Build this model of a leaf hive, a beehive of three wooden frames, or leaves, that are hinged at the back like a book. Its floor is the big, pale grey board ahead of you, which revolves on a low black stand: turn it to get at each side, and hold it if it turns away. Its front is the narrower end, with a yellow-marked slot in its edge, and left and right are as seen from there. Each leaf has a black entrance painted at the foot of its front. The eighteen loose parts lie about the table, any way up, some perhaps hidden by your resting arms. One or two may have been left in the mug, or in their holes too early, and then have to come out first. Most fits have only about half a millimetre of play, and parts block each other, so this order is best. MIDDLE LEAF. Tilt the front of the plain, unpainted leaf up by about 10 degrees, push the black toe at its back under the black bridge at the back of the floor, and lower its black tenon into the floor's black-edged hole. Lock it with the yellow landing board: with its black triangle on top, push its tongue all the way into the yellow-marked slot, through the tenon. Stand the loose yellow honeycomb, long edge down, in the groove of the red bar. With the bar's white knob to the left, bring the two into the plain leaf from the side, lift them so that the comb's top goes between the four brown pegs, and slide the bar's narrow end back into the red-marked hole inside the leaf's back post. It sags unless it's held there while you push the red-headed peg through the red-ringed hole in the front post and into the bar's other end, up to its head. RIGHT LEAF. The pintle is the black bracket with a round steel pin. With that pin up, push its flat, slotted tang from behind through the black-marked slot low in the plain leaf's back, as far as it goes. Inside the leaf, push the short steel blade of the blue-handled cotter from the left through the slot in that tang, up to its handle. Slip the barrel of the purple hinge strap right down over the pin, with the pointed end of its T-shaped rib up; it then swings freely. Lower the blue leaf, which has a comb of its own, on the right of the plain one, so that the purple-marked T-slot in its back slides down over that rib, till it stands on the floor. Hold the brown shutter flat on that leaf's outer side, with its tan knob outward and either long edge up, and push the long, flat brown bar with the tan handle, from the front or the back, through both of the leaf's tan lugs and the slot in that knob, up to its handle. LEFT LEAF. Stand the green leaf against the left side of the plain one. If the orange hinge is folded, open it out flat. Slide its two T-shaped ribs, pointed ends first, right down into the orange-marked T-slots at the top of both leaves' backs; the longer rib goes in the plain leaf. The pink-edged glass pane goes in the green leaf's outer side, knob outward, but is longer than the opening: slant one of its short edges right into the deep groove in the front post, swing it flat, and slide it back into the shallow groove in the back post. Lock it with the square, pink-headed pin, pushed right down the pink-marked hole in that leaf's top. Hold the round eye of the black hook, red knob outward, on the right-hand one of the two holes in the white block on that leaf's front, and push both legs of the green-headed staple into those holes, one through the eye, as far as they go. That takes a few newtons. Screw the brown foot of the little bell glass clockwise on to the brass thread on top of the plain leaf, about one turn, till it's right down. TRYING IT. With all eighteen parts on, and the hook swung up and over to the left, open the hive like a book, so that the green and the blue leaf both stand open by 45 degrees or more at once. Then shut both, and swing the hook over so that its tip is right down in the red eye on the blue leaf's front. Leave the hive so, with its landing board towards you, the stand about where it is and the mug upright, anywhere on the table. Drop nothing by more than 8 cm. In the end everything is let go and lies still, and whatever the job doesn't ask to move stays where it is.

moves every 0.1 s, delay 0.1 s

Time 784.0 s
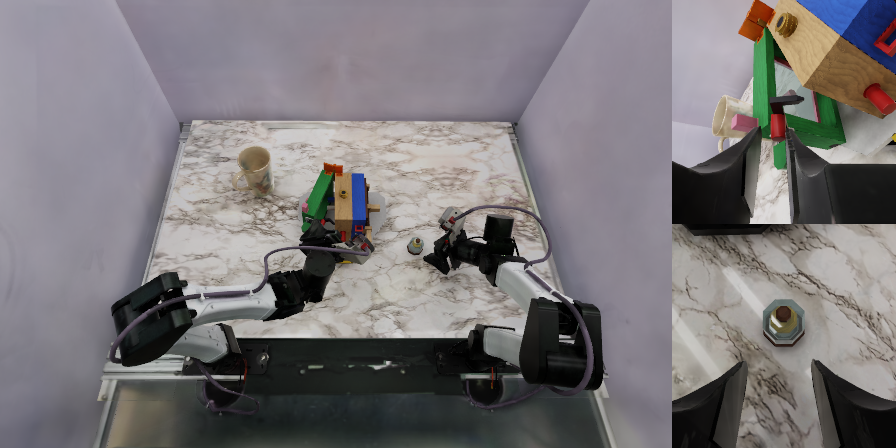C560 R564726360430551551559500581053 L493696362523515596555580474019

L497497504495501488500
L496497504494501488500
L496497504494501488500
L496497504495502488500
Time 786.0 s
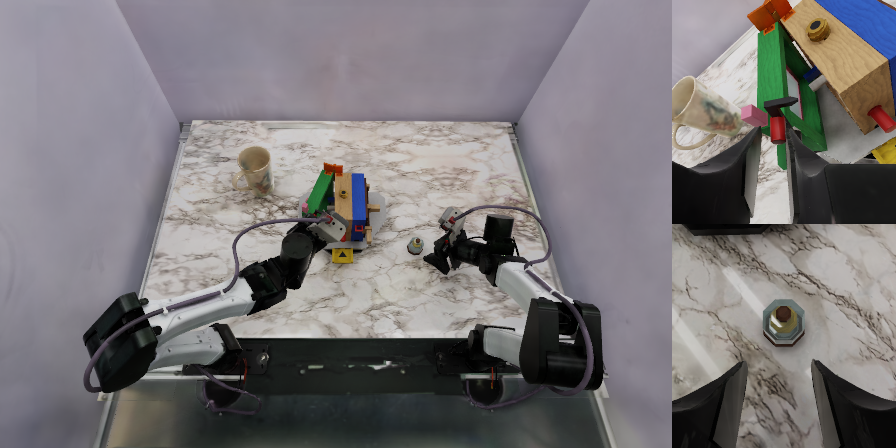C560 R564726360430551551559500581053 L488693365528519594579551466019

hold
hold
hold
L497500501499500497500
L495499502497499494500
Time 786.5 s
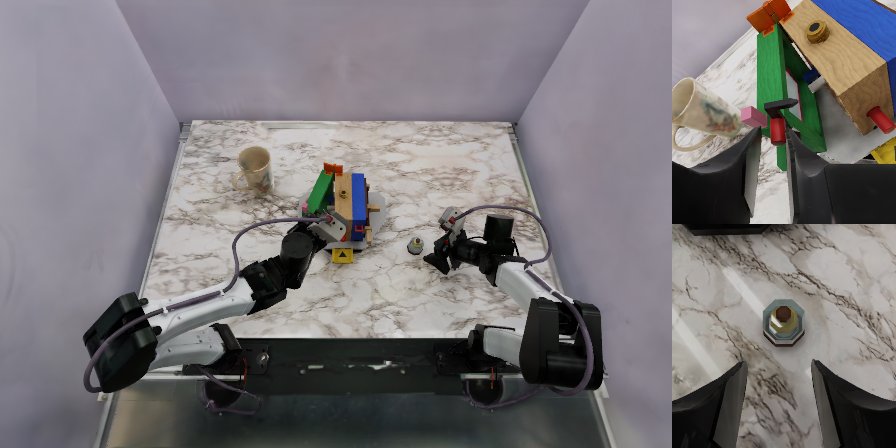C560 R564726360430551551559500581053 L488693365529519594579551466019

L494499502496499491500
L494499501496499488500
L496499500496500487500
L496501500495500487500
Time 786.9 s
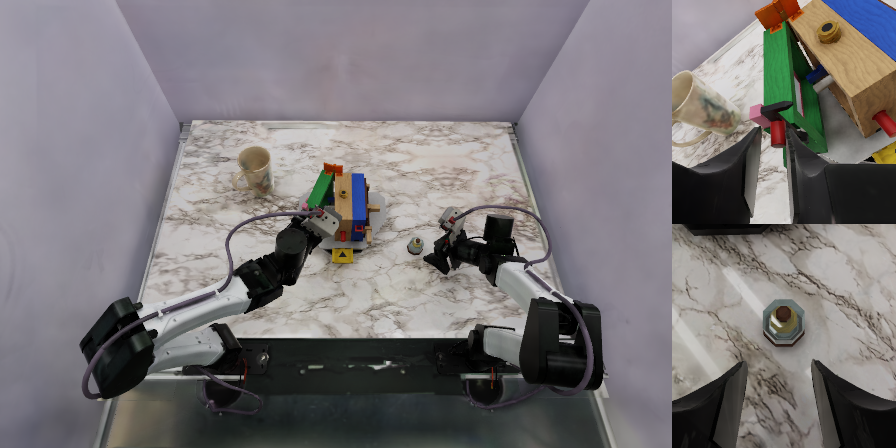C560 R564726360430551551559500581053 L485692366528519594584543466019

L496503499494500488500
L497506499494500488500
L498507499494501488500
L498507499494501488500
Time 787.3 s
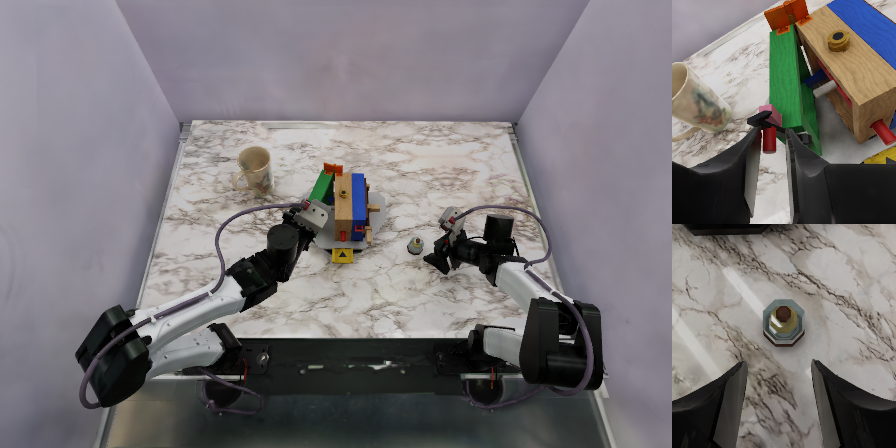C560 R564726360430551551559500581053 L483691367529519594589531466019

L497508498493501488500
L498509497493500489500
L498510497493500489500
L498511497493500489500
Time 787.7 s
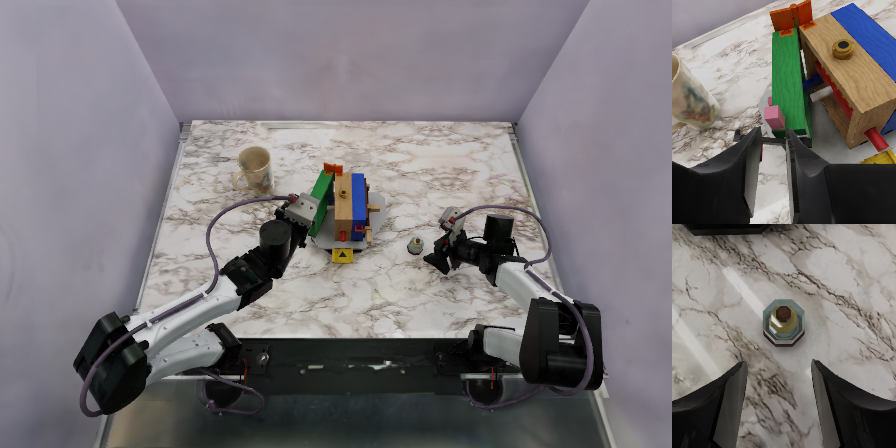C560 R564726360430551551559500581053 L482691368530520593592519466019

L497511498493500489500
L497510497493500488500
L497512497493500489500
L497513497493501489500
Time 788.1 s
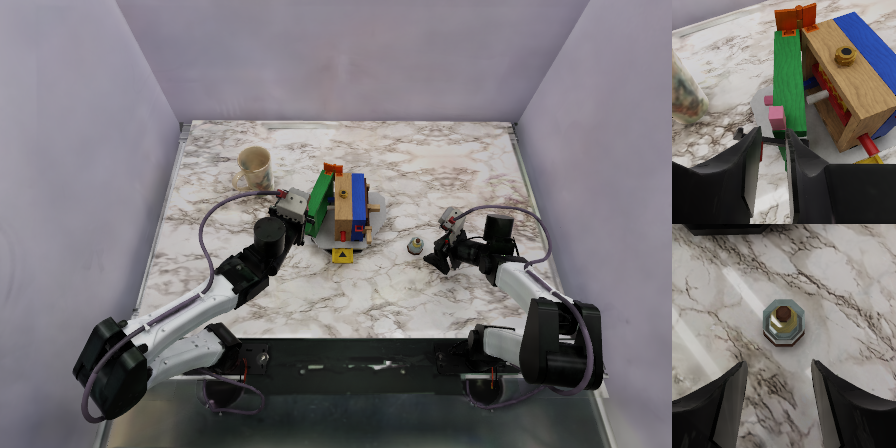C560 R564726360430551551559500581053 L481690368531520593594506467019

L496515497493500489500
L496517497492501489500
L496519496492501489500
L496520496491501490500
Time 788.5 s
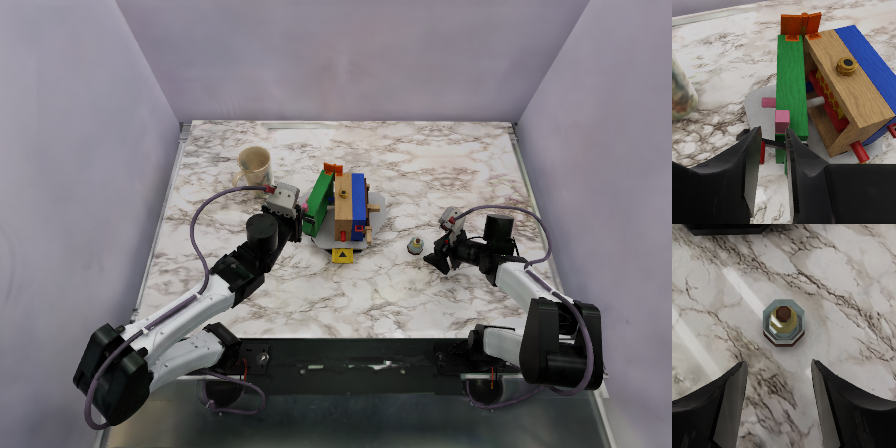C560 R564726360430551551559500581053 L479690370532519593595494468019

L496521495491501490500
L497520495491501490500
L496521495491500490500
L496522495491500490500
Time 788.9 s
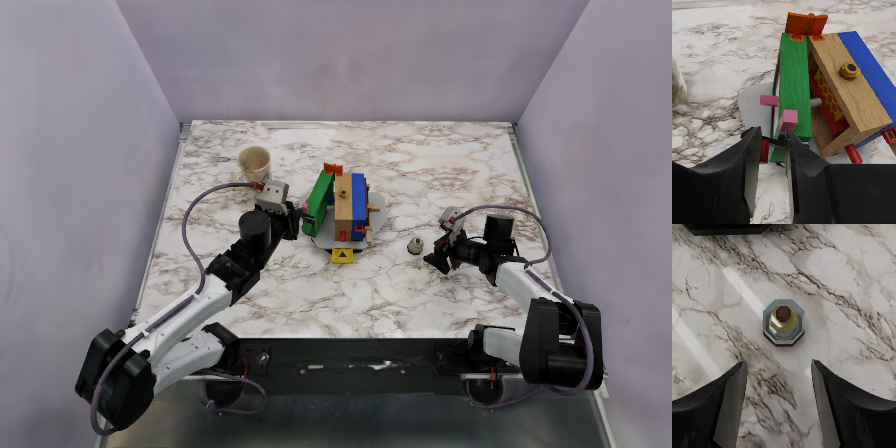C560 R564726360430551551559500581053 L477691370534520592594482470019

L497523495491500490500
L497522494492500490500
L498520495493500491500
L498518495494500491500
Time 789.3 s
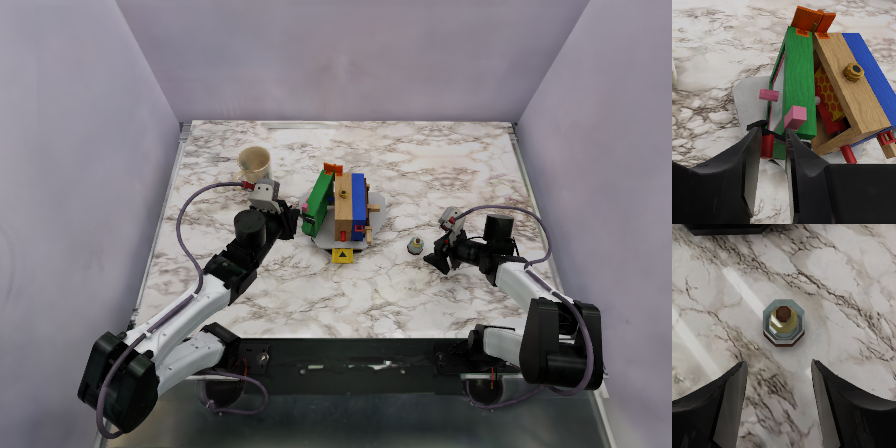C560 R564726360430551551559500581053 L476694370534523591592471473019

L498516496495500491500
L498515496495500491500
L498515496496500492507
L498515497497500492507
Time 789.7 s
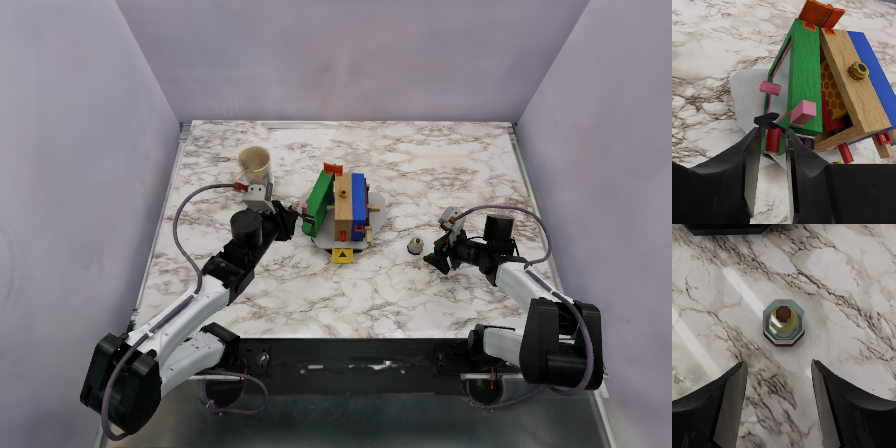C560 R564726360430551551559500581053 L475696370534525591590463476021

L497514491498500495506
L497512486499501497500
L495510479
L493510477
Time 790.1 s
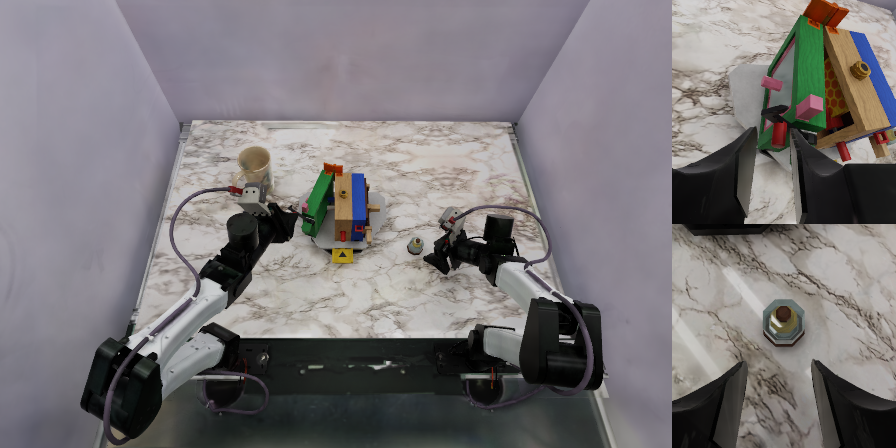C560 R564726360430551551559500581053 L473695368535522591588458476026

L494516480497501500500
L493521482494501502500
L493525485493501502500
L492526485493501503500
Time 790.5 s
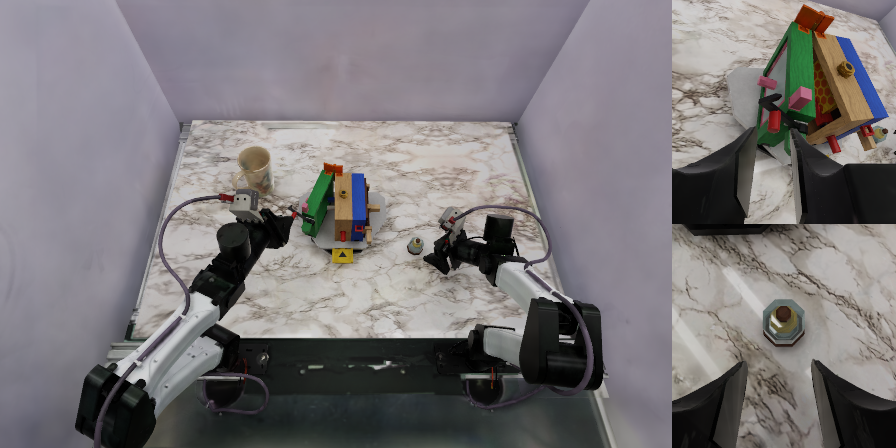C560 R564726360430551551559500581053 L471693364536519591587457475026

L491525487494501503500
L493525487494501503500
L493525488494502503500
L494525488494502503500
